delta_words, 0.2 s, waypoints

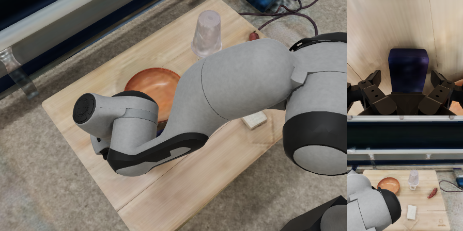R -91 868 354, 33 93 13, -37 1 93, 85. Camera 890, -1 89 46, 100 2 0

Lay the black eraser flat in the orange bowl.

R right 2 near 1 tipleft 1
